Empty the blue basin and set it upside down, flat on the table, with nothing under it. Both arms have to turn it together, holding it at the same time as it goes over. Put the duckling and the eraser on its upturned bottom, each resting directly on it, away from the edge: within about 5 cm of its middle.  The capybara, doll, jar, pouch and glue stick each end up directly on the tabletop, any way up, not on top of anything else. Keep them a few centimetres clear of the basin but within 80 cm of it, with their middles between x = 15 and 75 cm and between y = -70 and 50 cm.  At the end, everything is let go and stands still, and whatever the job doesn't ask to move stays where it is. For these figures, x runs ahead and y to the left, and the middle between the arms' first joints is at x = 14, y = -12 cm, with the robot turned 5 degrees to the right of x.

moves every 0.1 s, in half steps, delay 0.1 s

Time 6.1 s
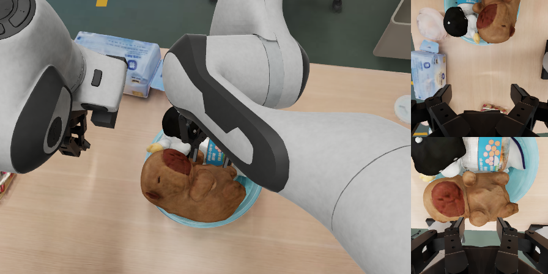C575 R504701296484586452598507480047e555588229 L457675309501600502483502401085e435592191

R494528484
R497518488
R497516492
R495514492
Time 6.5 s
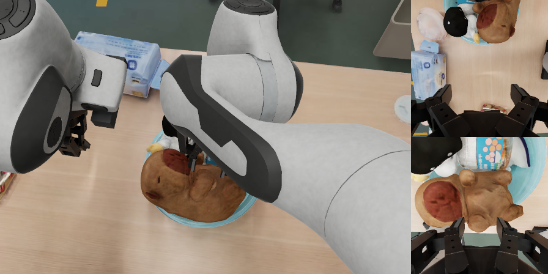C575 R504705293484587453598507480047e555588229 L457675309501600502483502401085e435592191

R495516492
R497512494
R498510496
R497512494
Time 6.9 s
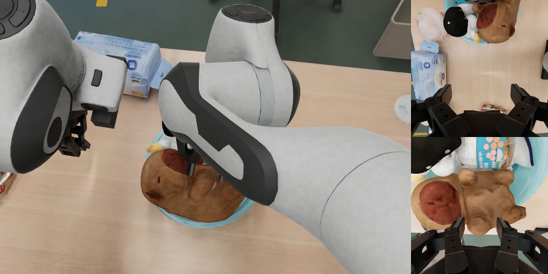C575 R503708292484587453598507480047e554588229 L457675309501600502483502401085e435592191

R495516492
R498510496
R498504500500500500460
R500500502500500500460
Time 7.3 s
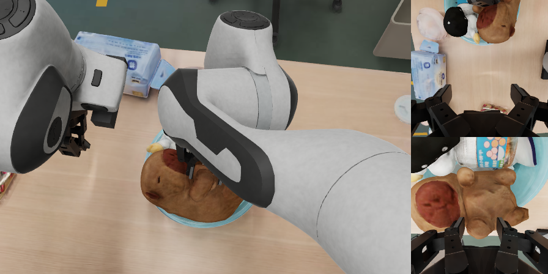C575 R503710291484587453598507480043e554588229 L457675309501600502483502401085e435592191

R500500500498500500460
R500500500498500500464
R500500500500500500465
R500500500500500500466
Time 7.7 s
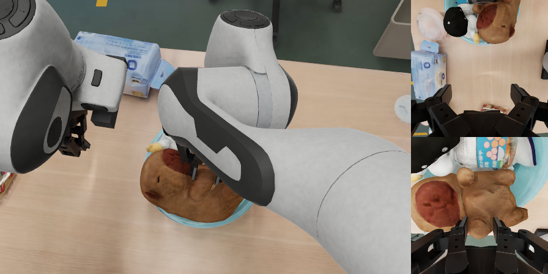C575 R503710291484586452598507480034e554588229 L457675309501600502483502401085e435592191

R500500500500500500466
hold
R500474500 L502500500502500502500
R500446500 L502500500507500505500
R504422500500504496490 L502502500509500507500
R510422497499510490490 L502504498507498505500
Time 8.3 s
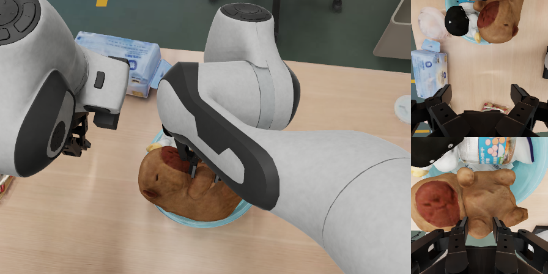C575 R503700291484587453597506479034e555587226 L457675309499600505483505402085e435592190

R512446499499508490490 L500502500504498504500
R516448500501512488490 L500502502504500504500
R524440504502518484490 L502500502507500505500
R526440503502516484490 L500502500504500504500
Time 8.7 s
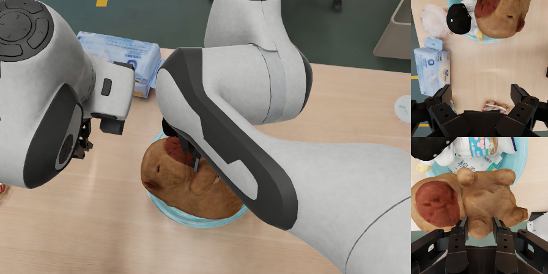C575 R506689291488588455595497469034e557586220 L458675309496600508484508402085e435593188

R539456508500516484490 L500502500507500505500
R552478515500518482490 L500502500507498505500
R567490523500518482490 L502502500509498507500
R567492521502516484490 L502502500507500507500
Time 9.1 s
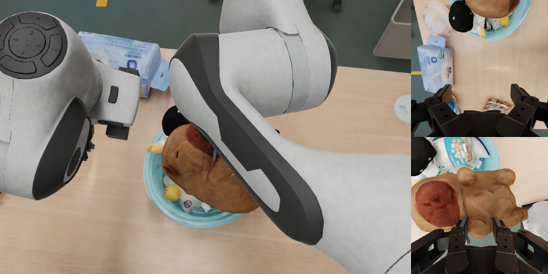C575 R516683294493590457589487457034e559585216 L458675309493599513484511402085e435595186

R565502521503514486490 L500502502507500507500
R567506521503516486490 L502502500509498505500
R565508521503516486490 L502502500509498505500
R565506523505516485490 L500502500509500505500
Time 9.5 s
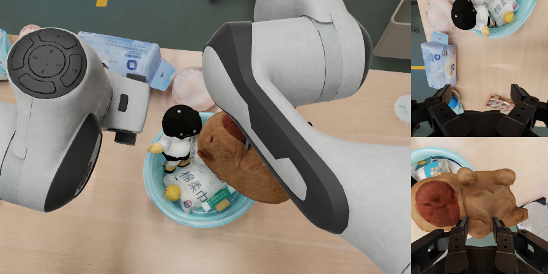C575 R529684299497591459582478447034e560585216 L459675309489598518484516403085e436596183

R563508526505516485490 L500502502507500507500
R565510525505516485490 L500502502507498507500
R563514528503516486490 L510506499507498505500
R559514530505516485490 L518508498
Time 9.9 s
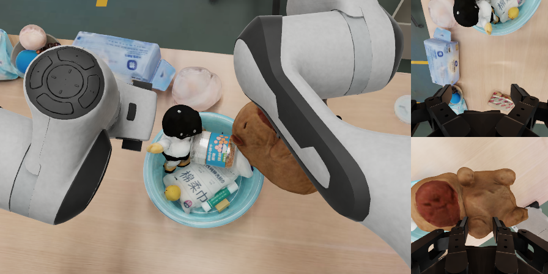C575 R543686304502592462572472436034e562585218 L460676309485596522484520403085e437597182

R560516532505516485490 L540516496
R560516532505516485490 L558522494502500502500
R558520532505516485490 L570526495
R556522536505518485490 L568526493
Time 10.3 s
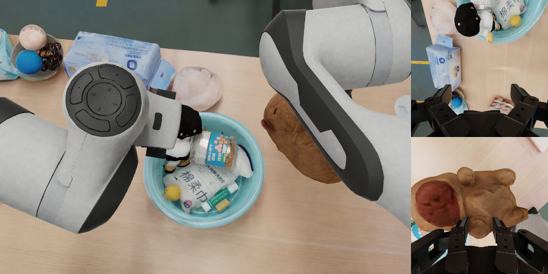C575 R555689310506593464561468427034e563586222 L470680308483595525483522404085e438596183

R554524537507518485490 L564524493
R554524539507516487490 L564524495502500502500
R552526539507516487490 L566524495
R550526539505516487490 L566524493
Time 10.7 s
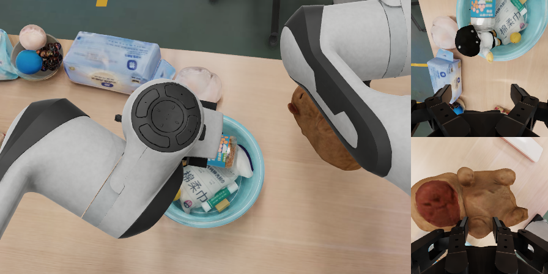C575 R566695317511594467547466419034e564588228 L483685306482595526483523404085e440593189

R548528541505516487490 L566524493
R548528541507516487490 L564526495502498500500
R546530537507514487490 L566526495
R544530536505512489490 L564526495502500502500
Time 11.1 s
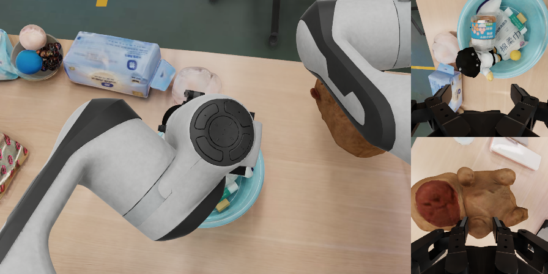C575 R576701325515594470535466413034e565590236 L496690305483595526483523404085e444590196

R538532532505512489490 L560530498
R537532530505514489490 L556536498502500502500
R526536519507516489490 L548544501
R518538516509518487490 L540546502502498504500
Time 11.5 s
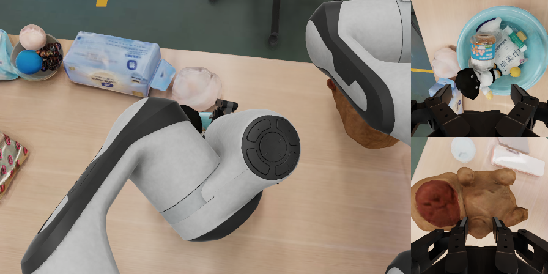C575 R583708331519594471523467408034e565593242 L507697304482594527483524405085e450587205

R509540509507514489490 L529548505
R502538502505510491490 L525550505
R502534502503506494490 L515548505502500500500
R504530502504504496490 L509548505
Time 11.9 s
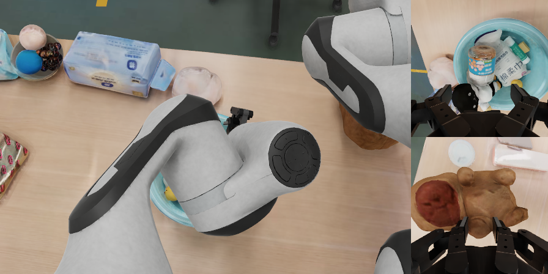C575 R584716332522594473513470406034e565595245 L512707304480594528483524404085e454585214

R502516502 L502526504
R502514502 L500524504
R502512500 L499522506502500502500
R500514500 L500526502
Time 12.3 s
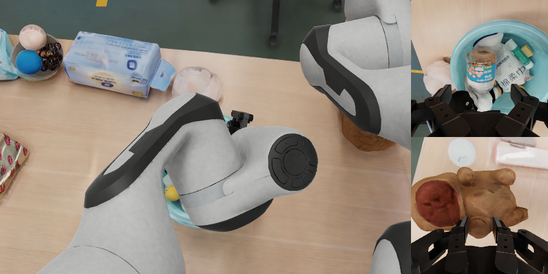C575 R584720332522594474512471405034e565596247 L512713305479594529483525405085e456585220

R502508502 L502524504
R502498502 L500516504
R502496502 L500516502
L500514502
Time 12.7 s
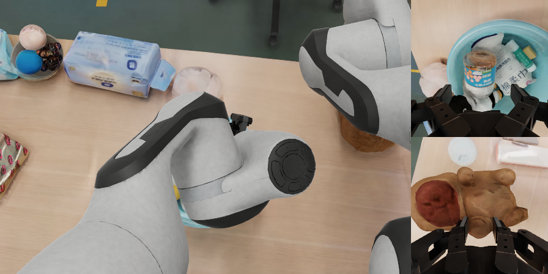C575 R584721332522594474512471405034e565596247 L512717305479594529483525405085e457585225

L500514502
L500516502
L500516502
L502510502
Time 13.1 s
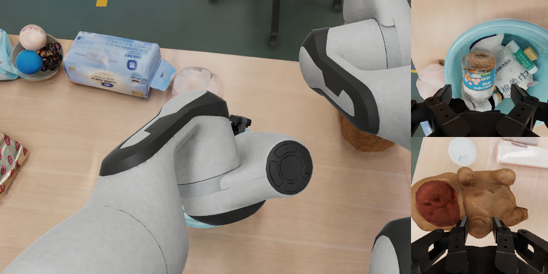C575 R584721332523594474512471405034e565596247 L512719305479594529483525405085e458585228

L502504502
hold
hold
hold
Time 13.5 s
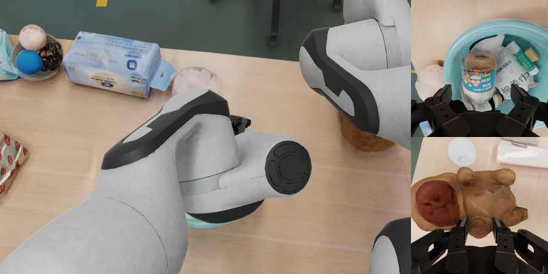C575 R584721332523594474512471405034e565596247 L512720305479594529483526405085e458585231

hold
R500500500500500500514 L497518506
R500500500500500500512 L493538513502498500500
R495474509500500500512 L491548515
R491448515500500500507 L491544515
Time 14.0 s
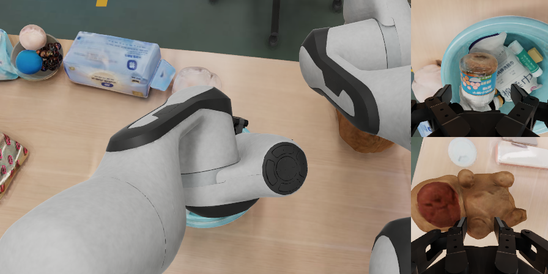C575 R584720332523594474512471405046e565596246 L510726307479593529484526405085e457586238

R504430518509500507500 L493532515
R522436514518500516500 L493530511
R527466505516500516500 L495520509
R526476503514500515500 L497514506
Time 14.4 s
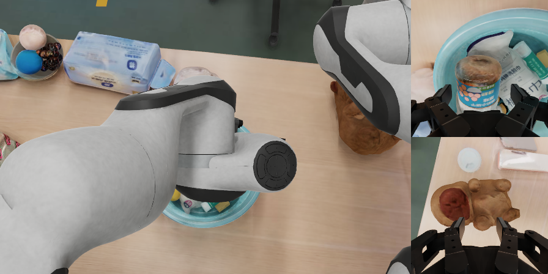C575 R588706335516597483513480403046e567592240 L509732309479593529484526405085e455588249

R515480510514500515500 L498512504
R525472511516500514500 L496514504
R526474503513500513500 L496514504
R506492503507500507500 L498506504
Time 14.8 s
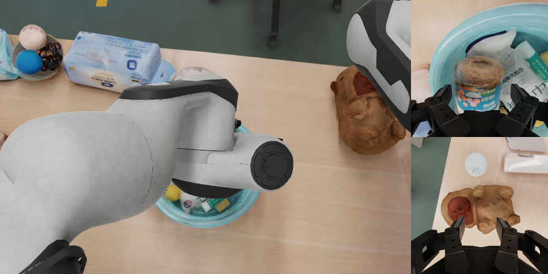C575 R592700337507599492515491401046e569590235 L508734310479593529484526405085e455589253

R502496504507500505500 L500506500
R506492503507498505500 L498506502
R513488505507498507500 L496506504
R510490501505500506500 L496506504
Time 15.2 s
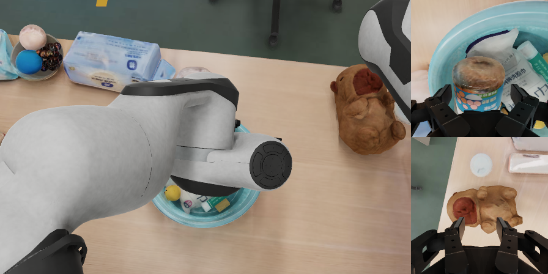C575 R594698338504600496515495401046e569589232 L508736310479593529484526405085e454590255

R506494503505500506500 L498506502
R506492503507500505500 L498506500
R510492503507500505500 L498506502
R506496501 L498502502500500502460
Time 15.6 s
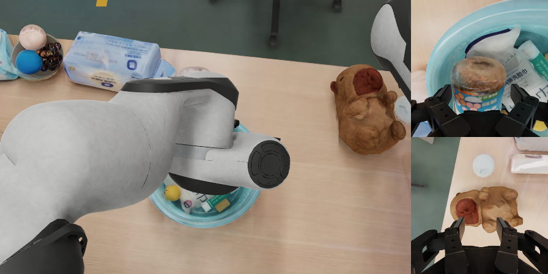C575 R596696339501600499515499401046e570589231 L508737311479593529484526405085e454590257

L500502502500500500460
R496504500 L500502500500500500460
L500502500500500500460
L498502498500500500460
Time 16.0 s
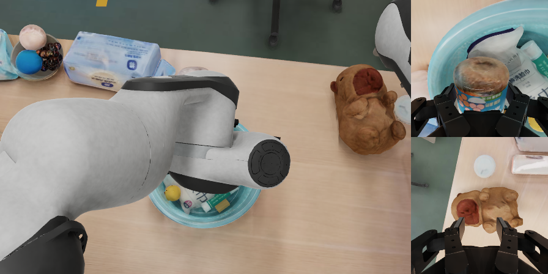C575 R595696339500600500515499401046e570588231 L508737311479593530484527405069e454591257

L500502498500500500460
L500502498500500500460
hold
R498500500504490502500 L505482485
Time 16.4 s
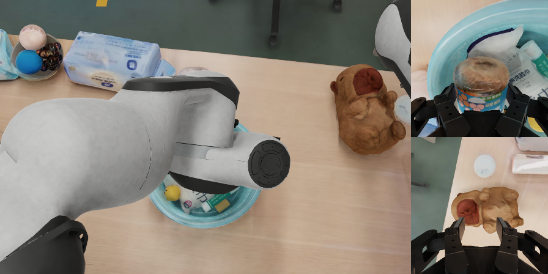C575 R595696339500600500515500401046e570588230 L508737311479593530484527405069e455590254

R498500500508478501500 L509464473
R496500498510474501500 L511446469
R496500496510476501500 L507442473
R496500498510478501500 L504438483496500500490
